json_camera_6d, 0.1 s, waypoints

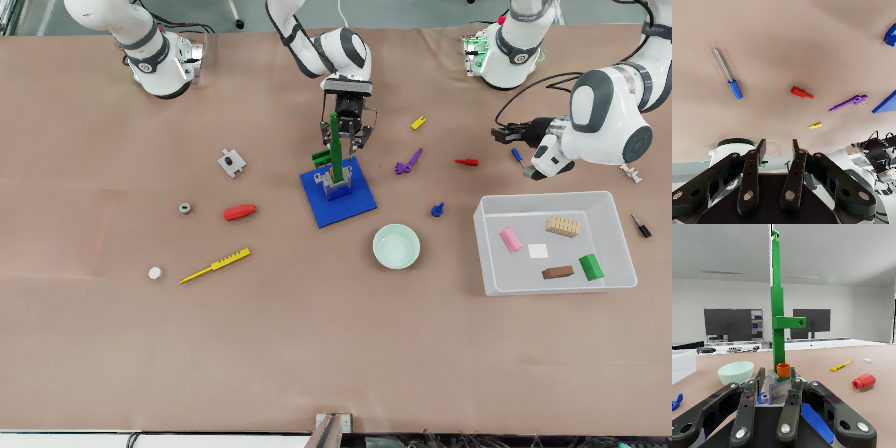R 12 -177 1031, -15 92 -36, -99 -13 8, 40. L 432 -246 1035, -32 -29 90, -93 29 -24, 43. Camera 1022, -4 -35 -94
{"right": {"position": [0.012, -0.177, 1.031], "rotation": [-0.029, -0.369, -0.929, -0.989, -0.126, 0.081], "gripper": 0.040}, "left": {"position": [0.432, -0.246, 1.035], "rotation": [0.192, 0.911, 0.364, -0.928, 0.290, -0.236], "gripper": 0.043}}

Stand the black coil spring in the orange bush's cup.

{"right": {"position": [0.006, -0.183, 1.032], "rotation": [-0.030, -0.368, -0.930, -0.984, -0.152, 0.092], "gripper": 0.040}, "left": {"position": [0.513, -0.259, 1.046], "rotation": [0.120, 0.940, 0.320, -0.975, 0.172, -0.138], "gripper": 0.048}}
